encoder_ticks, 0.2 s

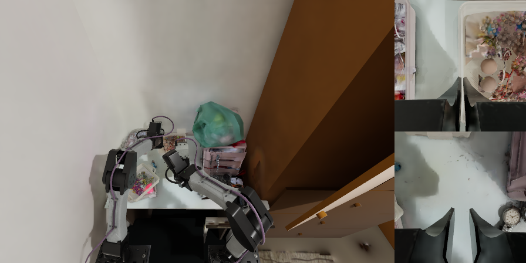R joints 44 91 63 -19 29 26, 341 1 137, 77 7 -63, 9 -100 0, 20. L joints -9 130 96 -14 -9 -9, 563 163 38, 69 5 -72, 6 -100 -1, 2. Camera -99 -61 866, 69 -1 -73, 0 -100 2
2546,3080,2768,1837,2380,2348,20,1950,3522,3145,1892,1951,1948,2

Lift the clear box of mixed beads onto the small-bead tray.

2546,3080,2768,1837,2380,2348,20,1950,3522,3145,1893,1952,1948,0
